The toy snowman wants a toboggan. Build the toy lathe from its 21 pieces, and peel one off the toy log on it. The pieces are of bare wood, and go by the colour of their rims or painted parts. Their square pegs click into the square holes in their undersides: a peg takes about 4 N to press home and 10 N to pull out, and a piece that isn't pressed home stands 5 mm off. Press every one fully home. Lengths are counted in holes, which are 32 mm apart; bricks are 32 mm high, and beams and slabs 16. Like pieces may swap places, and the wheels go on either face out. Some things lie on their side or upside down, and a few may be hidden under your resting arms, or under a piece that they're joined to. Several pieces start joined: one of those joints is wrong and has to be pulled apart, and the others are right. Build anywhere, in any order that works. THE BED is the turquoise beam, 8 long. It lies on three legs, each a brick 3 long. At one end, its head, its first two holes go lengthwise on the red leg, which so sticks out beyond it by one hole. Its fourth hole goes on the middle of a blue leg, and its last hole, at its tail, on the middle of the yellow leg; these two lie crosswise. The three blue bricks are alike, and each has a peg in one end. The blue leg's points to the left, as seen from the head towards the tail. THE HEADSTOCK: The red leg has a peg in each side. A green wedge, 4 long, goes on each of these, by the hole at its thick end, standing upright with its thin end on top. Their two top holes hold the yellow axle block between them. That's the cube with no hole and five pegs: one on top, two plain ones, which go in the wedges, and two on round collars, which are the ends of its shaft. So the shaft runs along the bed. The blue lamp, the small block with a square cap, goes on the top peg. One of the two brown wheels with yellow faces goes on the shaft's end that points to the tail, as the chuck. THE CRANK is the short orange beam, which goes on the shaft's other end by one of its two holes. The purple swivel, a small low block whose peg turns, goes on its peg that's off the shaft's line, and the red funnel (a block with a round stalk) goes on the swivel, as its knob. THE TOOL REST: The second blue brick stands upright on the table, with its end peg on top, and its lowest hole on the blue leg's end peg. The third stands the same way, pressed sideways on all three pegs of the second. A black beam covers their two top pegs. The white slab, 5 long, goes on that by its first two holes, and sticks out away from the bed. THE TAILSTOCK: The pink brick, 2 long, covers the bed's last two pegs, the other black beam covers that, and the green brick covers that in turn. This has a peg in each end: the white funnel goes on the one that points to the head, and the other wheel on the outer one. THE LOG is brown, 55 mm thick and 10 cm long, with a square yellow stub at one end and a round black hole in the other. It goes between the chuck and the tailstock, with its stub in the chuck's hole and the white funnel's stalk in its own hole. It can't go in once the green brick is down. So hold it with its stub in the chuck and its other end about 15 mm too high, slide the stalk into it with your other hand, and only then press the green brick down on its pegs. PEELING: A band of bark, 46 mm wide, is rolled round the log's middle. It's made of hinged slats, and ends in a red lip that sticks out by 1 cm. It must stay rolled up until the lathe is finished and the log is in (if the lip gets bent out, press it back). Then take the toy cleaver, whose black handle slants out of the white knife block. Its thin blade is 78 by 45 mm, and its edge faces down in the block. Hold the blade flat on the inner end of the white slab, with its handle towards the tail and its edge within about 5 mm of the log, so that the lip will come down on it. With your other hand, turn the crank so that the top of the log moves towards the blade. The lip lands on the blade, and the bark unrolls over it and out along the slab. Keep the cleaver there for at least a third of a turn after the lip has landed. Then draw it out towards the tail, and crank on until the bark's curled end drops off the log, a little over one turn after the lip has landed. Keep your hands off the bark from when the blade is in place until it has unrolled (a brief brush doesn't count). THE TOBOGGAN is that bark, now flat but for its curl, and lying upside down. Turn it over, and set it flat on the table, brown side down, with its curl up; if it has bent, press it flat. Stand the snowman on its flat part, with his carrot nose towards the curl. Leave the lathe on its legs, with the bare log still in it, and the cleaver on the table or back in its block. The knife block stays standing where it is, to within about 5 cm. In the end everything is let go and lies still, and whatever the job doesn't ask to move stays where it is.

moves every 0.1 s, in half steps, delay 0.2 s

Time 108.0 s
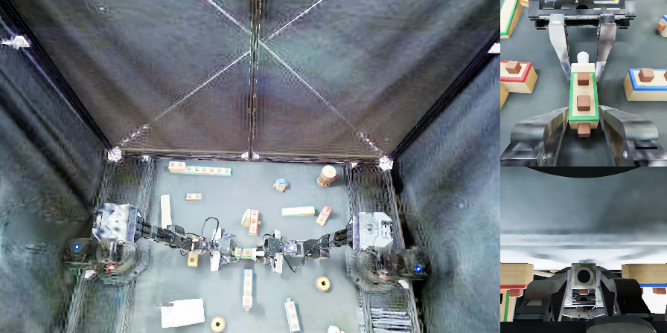C564 R509813312412548502497500400031 L498813312581558497503500600031

R486486500 L504502499
R487488499 L503502497
R486486500 L503502497
R490490499 L501504499
R494494500500500503490 L500504500
R499498499 L499506501
R503500500500500500490 L494508503500500503490
L496508501
L496508501
L497506500
L496506501
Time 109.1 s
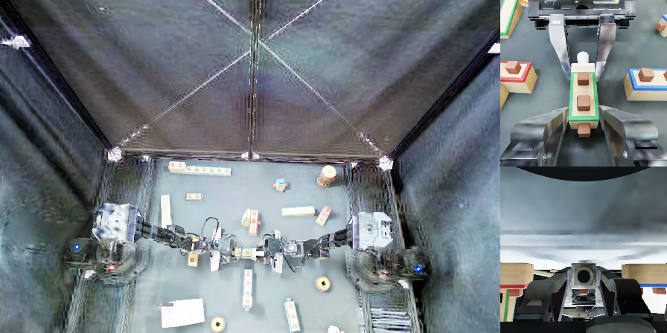C564 R509813312412548502497500400031 L498813312581558497504499600031

L497506500
L496506501
L496506501
L499506501
L496506499
L497508500
L497506500
L496506501
L497506503
L496508501
L496506501
L496506501
L496506501
L497506500
R500500500 L497506500
L496506501
L496506501
L494508500
R494500500 L496506501
R494500500 L496506501
R494500500 L496506501
R499500501 L496506501
R501500501 L496508501
L497506500
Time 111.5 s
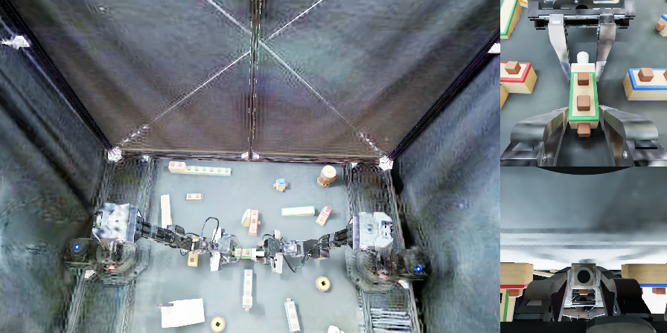C564 R509813312412548502497500400031 L498813312581558497504499600031

L496506501
L496506501
L499506501
L497506500
L497506500
L496506501
L497506500
L497506500
L497506500
L496506501
L497506500
L496506501
L496506501
L499506501
L496506501
L496506501
L499506501
L496506501
L496506501
L496506501
L496506501
L497504500
L499502501
hold
R500500500500500500518
R499500499500500500518
R500500500500500500515
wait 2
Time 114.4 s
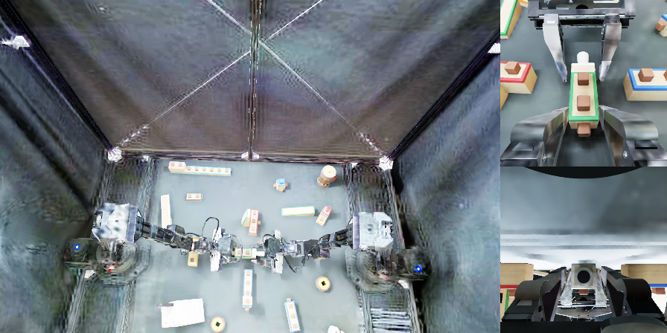C564 R510813312412548502497500400046 L498813312581558497504499600031

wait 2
R511492500 L497488500
R524486499 L499472501500500500490
R545472500 L499440510501498493490
R559464500 L500408520500494486490
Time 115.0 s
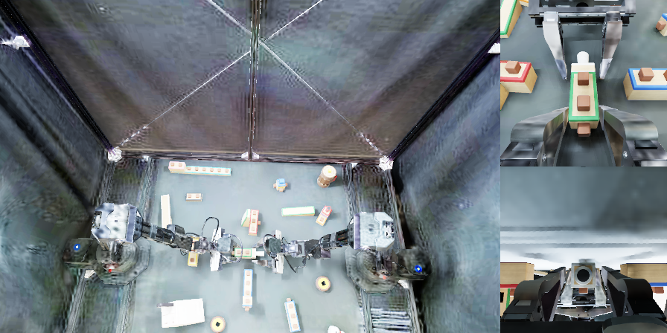C564 R511812311412548502497500400047 L498813312580559497504499600031

R557448500 L491376542499488473490
R548438497499498499500 L480360562500482463490
R525426500497500497500 L468354573502478459490
R506420506496504493500 L460354570503478458490
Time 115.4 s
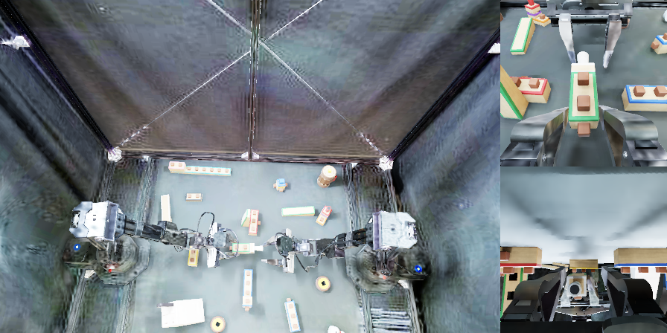C564 R520804311412547502498499400047 L496799316585553500500499600031

R484440510487514484500 L454378587504476465490
R460452517480524480500 L453404606504472470490
R445476512470534473500 L471468624503472492490
R438490505465538470500 L488520630500472508490
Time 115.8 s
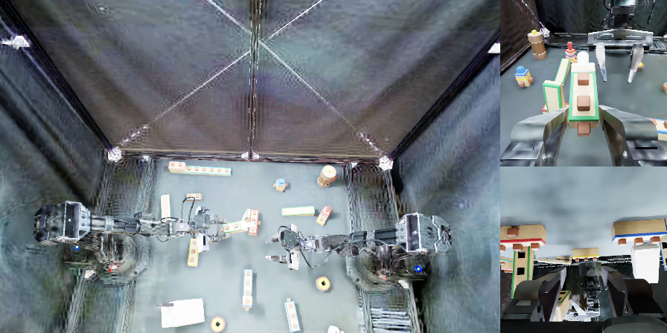C564 R521792312415552503491491401047 L488778329593535513486499599031

R436502495461542469505 L495558631497476520490
R439506490459546467505 L498572629494476523490
R446504483463546466500 L488574627493478524490
R449502477465544467500 L479576624491478523490
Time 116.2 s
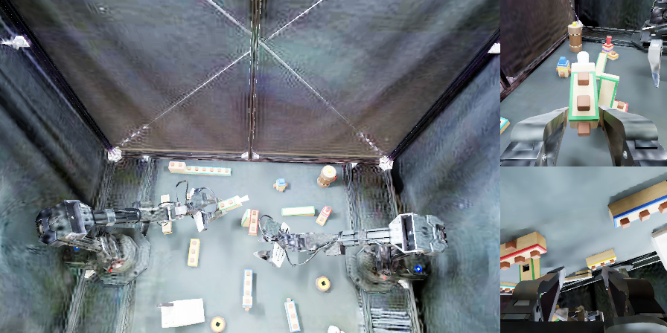C564 R512791313427568509463472412050 L484783351587541528470499595031

R456498467468546467500 L471576616491478520490
R462496462468548467500 L468574607493480518490
R469492452469548466500 L481556569496488510490
R475488449471548464500 L496538538499494501490
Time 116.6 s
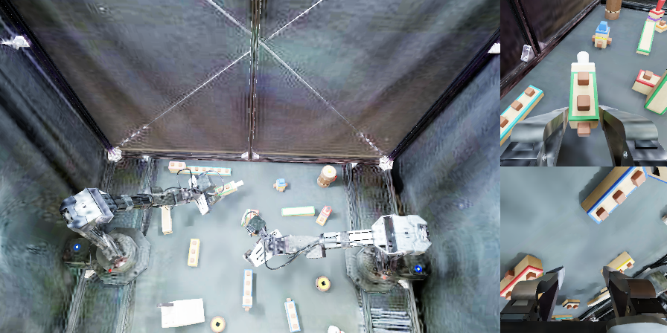C564 R505792309446584510432464436051 L479799371575556535458499591031

R482482442473550464500 L508520517
R488480436475550463500 L511512511504500496490
R495476432479548462500 L511500511504500496490
R502474431483546460500 L511492509503500494490
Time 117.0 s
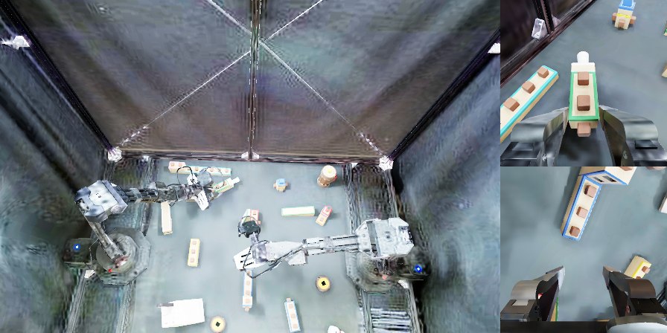C564 R502790300469595507408472470051 L476808377570561537454499589031

R507480436488538465500 L511488509503500494490
R510488442492532469500 L511488509
R504512465496518482500 L510488510
R499532484499506493500 L508488509
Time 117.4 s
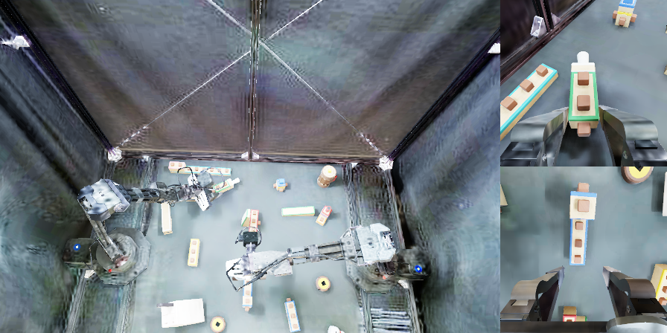C564 R504788288494600501400494501051 L476809377571560537454499589031

R496524496 L510486510
R499512499 L510486510
R501504501 L508486509
L510486510
